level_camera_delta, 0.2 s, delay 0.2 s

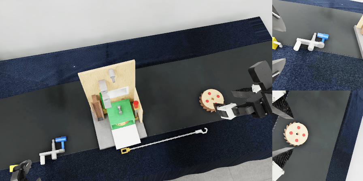R 320 922 417, -28 85 44, 85 0 53, 83. L -338 943 165, -7 77 64, 35 62 -71, 61. Camera 1007, 0 90 44, 100 0 0

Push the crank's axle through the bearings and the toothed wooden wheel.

R503499502500495500501 L528498505507436451501
